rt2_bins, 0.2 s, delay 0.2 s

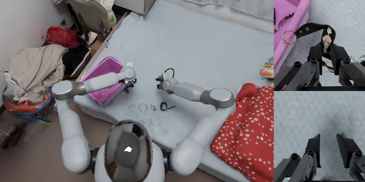R 587 -223 113, 41 8 -91, 23 -97 2, 28. L 554 14 235, 32 -5 -94, -12 -99 1, 15. Camera -29 -13 1337, 42 -2 -91, 1 -100 2

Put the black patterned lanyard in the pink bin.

0 128 128 128 128 128 128 180 138 151 129 128 128 124 255
